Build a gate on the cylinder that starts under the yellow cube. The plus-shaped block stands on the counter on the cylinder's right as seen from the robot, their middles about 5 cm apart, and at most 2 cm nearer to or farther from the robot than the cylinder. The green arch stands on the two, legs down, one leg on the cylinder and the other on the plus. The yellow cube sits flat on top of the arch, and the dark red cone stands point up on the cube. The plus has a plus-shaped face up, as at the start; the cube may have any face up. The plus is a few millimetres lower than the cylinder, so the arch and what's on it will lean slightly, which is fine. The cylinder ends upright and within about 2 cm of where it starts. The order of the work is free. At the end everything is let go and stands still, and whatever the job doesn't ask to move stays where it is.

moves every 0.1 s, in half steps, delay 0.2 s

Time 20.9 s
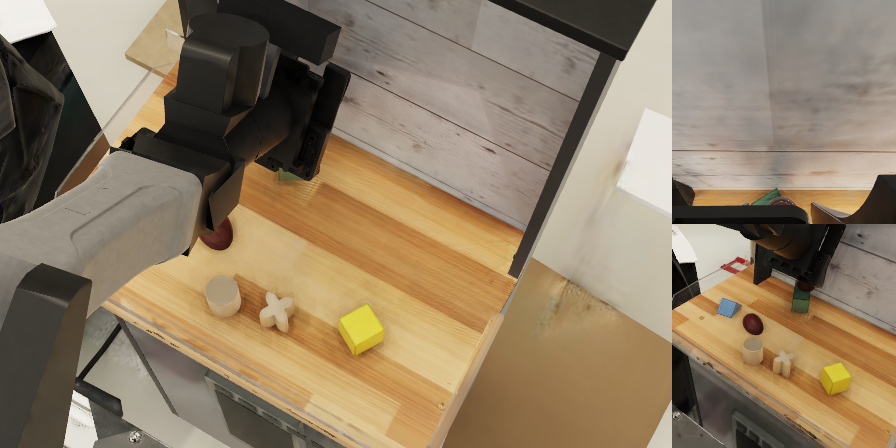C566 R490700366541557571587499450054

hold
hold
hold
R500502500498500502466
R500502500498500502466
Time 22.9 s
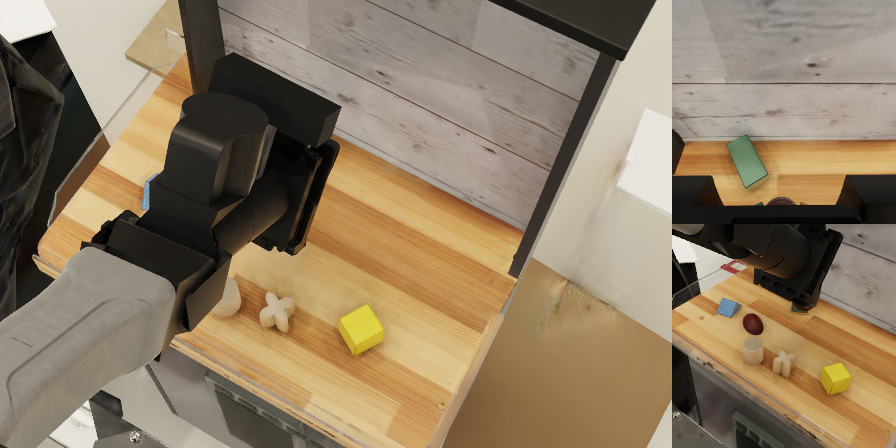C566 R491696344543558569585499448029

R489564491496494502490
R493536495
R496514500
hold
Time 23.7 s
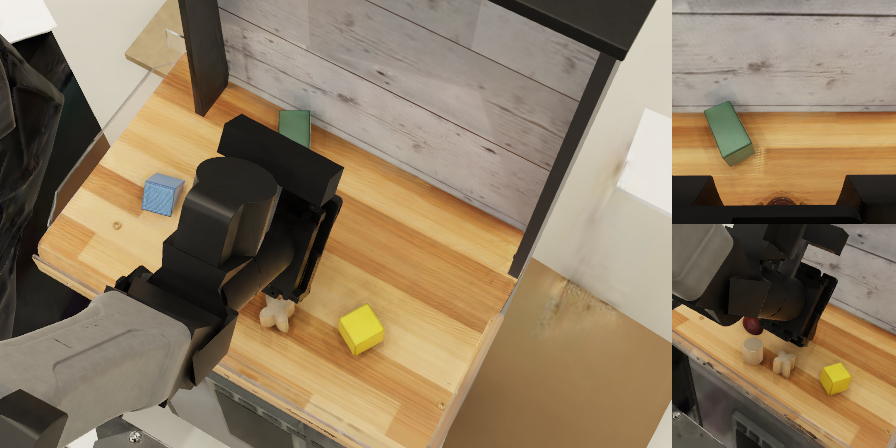C566 R491708340542558569586499449029

hold
R500496500
hold
hold
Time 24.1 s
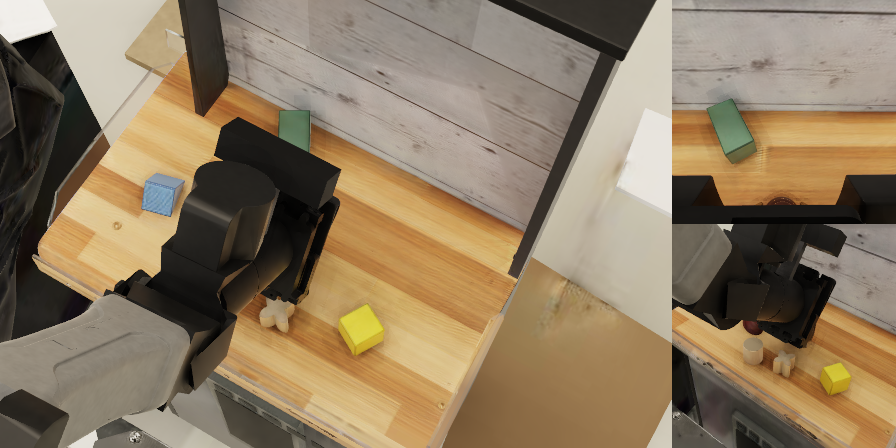C566 R490708340541558570587499450029

R500496500
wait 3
R500496500502500500519
R500496500502500500519
R500496500502500500514
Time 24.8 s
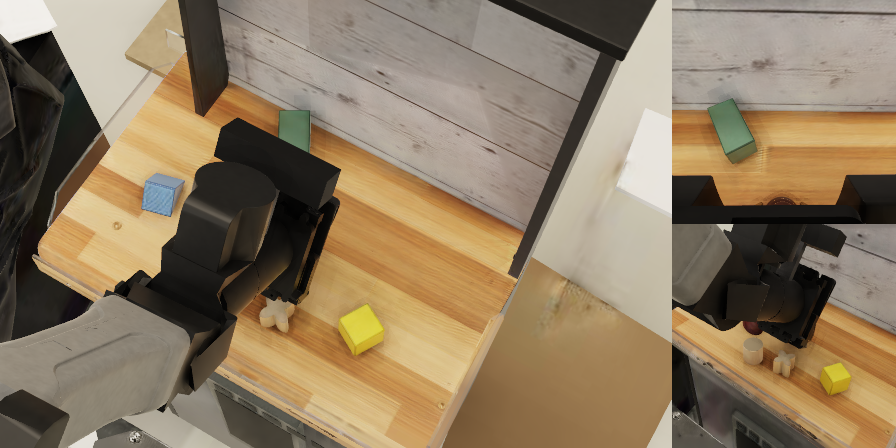C566 R490708340541558570587499450033

R502492502
R507470511506500497500
R510448519511500495500
R497424524509490495500
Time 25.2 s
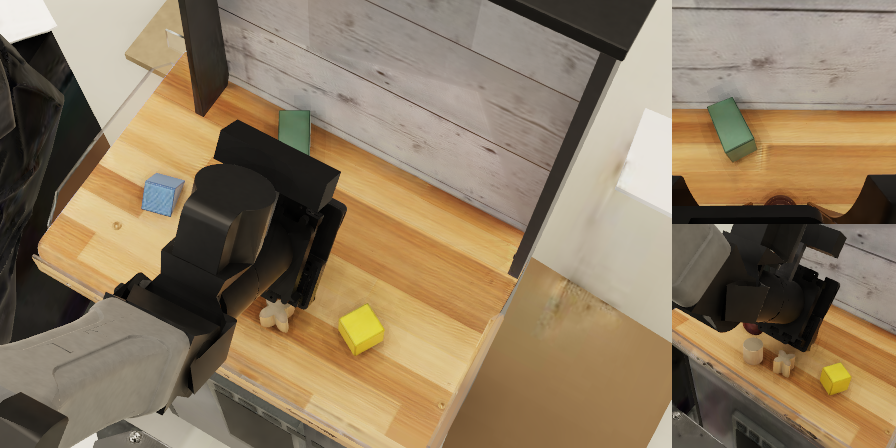C566 R490708340541557571587499450047

R487406529506478497500
R482376550513456493500
R480354568519438490500
R482396588517430490500
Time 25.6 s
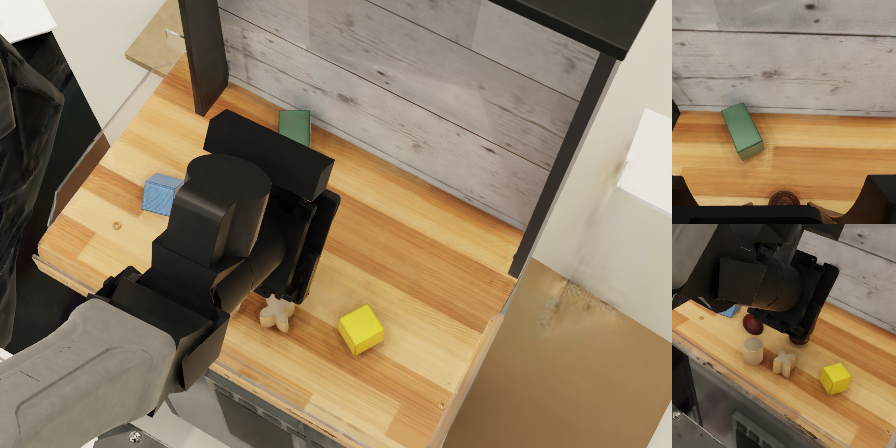C566 R488701340537558572589500455047

R478446602515428492500
R475518578504442498500
R474566547496458504500
R483550524496476502500
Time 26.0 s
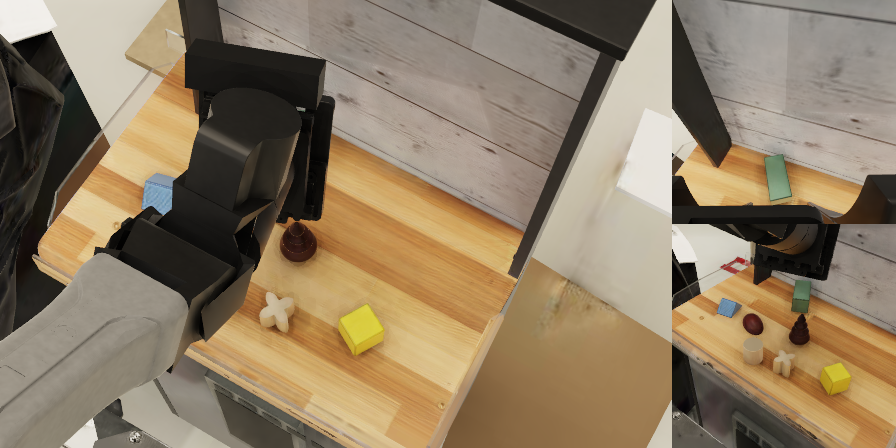C566 R486687351514551585599499484047

R492524515498486500500
R497510510498492500500
R499512508
R501512508
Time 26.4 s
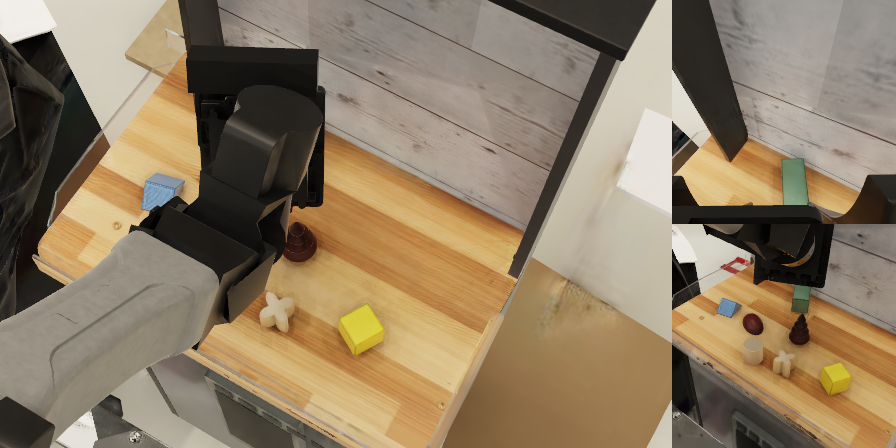C566 R483693354502551586600500497047

R501512508
R503506506
R503498508
R503492508
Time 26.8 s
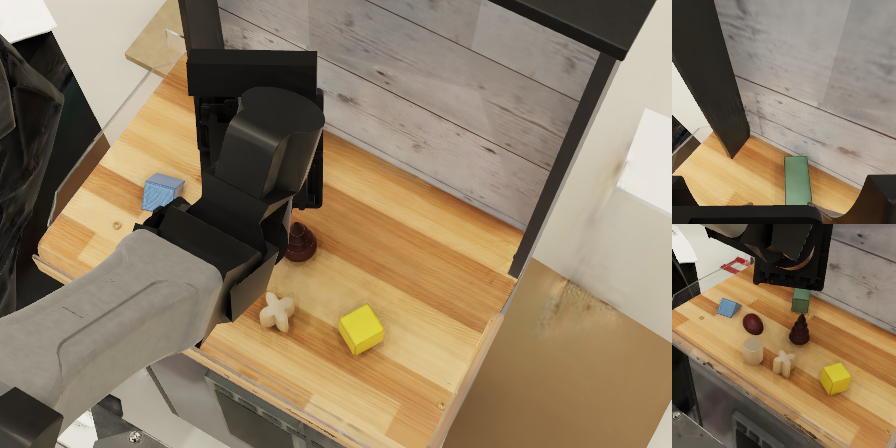C566 R483695354501553585600501498047

R503492506
R502492504
R500496502
hold
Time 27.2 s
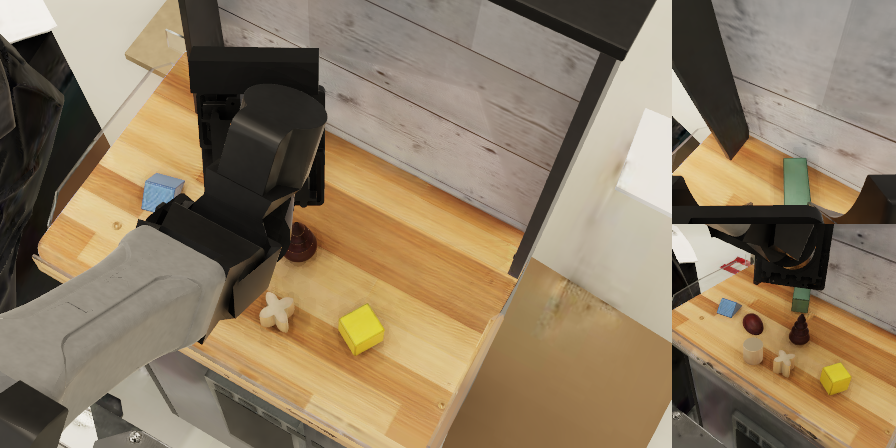C566 R483694355501553585600500499047

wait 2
R506508515502500498500
R515514528504500496500
R522520537506500497500
R522522537506500497500
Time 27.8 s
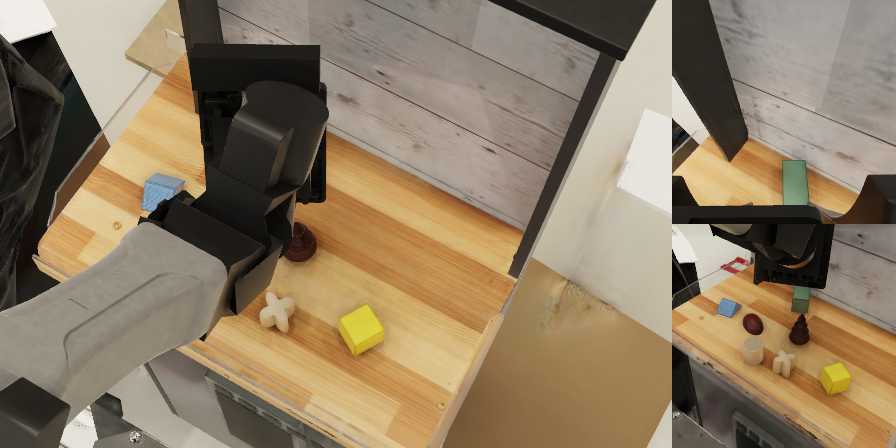C566 R484695357501552586600500499047

R517516530506500497500
R513510524506500497500
R507504513
R503498508
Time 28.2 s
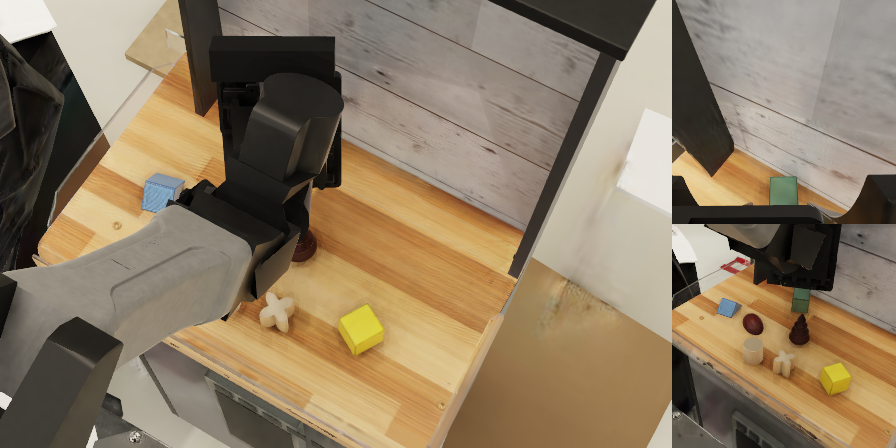C566 R487698362502550587600498499047

R502498504
R502498504
R502498504
R502498504
hold
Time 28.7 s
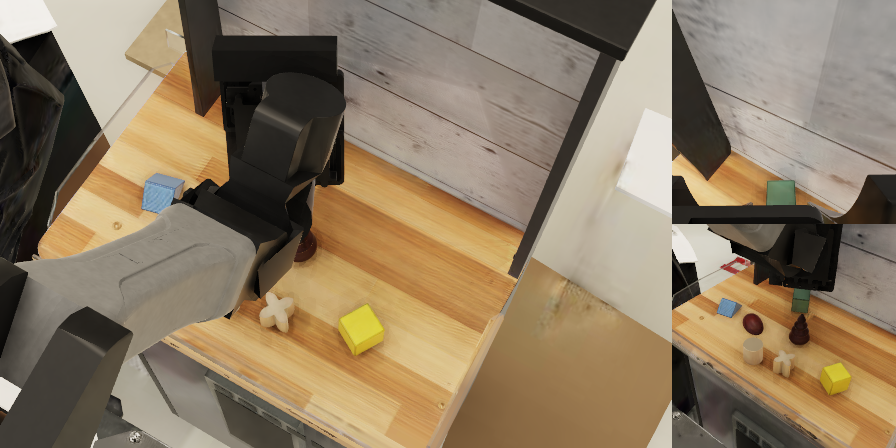C566 R488699363502549587600498498047

hold
hold
hold
R500518500496500502500
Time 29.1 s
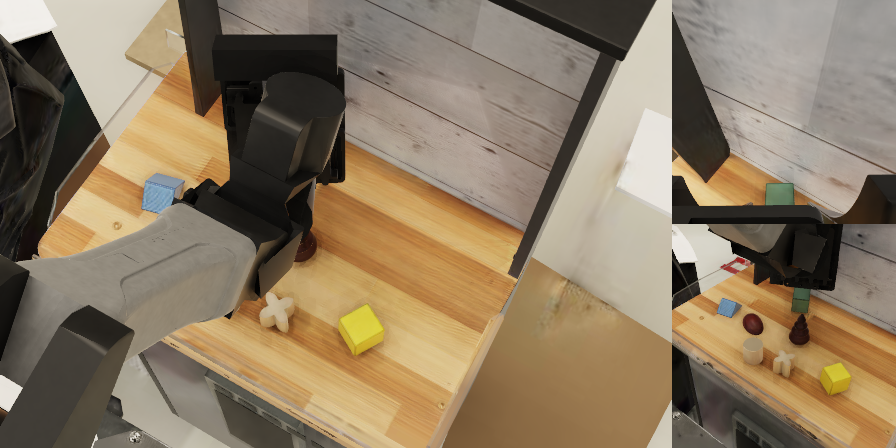C566 R488699363503548588600497498047

R500536500493500505500
R500544498491500505500
R498542498491500505500
R500528500
R502518502
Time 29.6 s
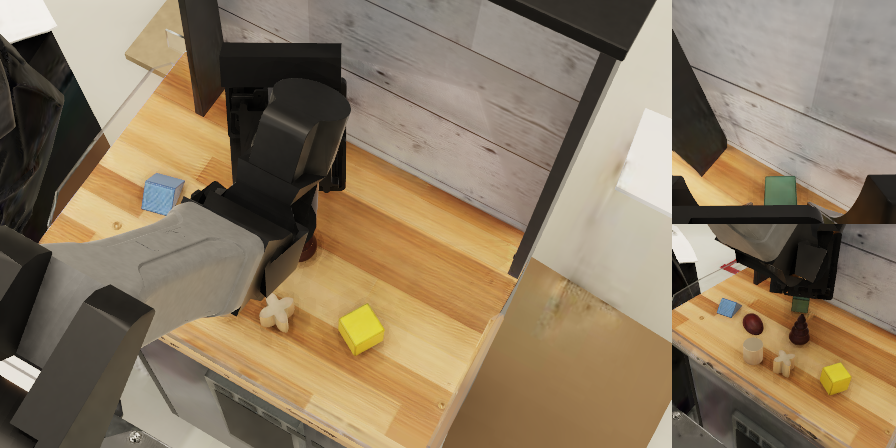C566 R488704363501552586600500499047

R502508502
hold
hold
hold
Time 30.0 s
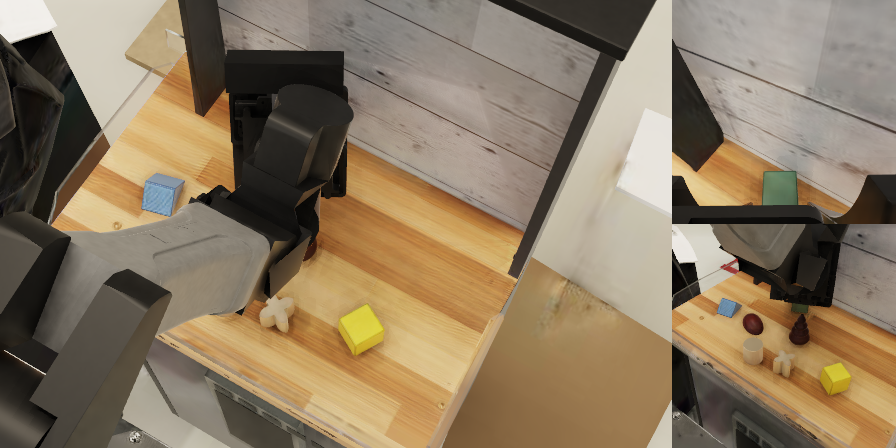C566 R488707363501552585600500499047

R500502498498500500470
R500502498498500500470
R500502498500500500485
R500502498500502500490
